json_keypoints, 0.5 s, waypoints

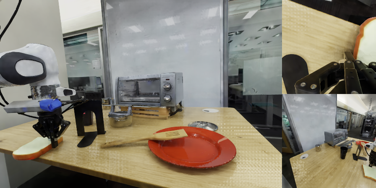R 358 38 18, -1 0 -100, -41 91 1, 0. Camera 79 -474 246, 88 46 -13, 45 -89 -7
{"arm": {"points": [359.7, 38.0, 137.6, 362.4, 29.2, 17.6, 354.2, 47.5, 17.7]}}

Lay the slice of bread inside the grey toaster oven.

{"arm": {"points": [355.4, 41.4, 145.5, 359.0, 31.4, 25.6, 351.1, 50.0, 25.5]}}
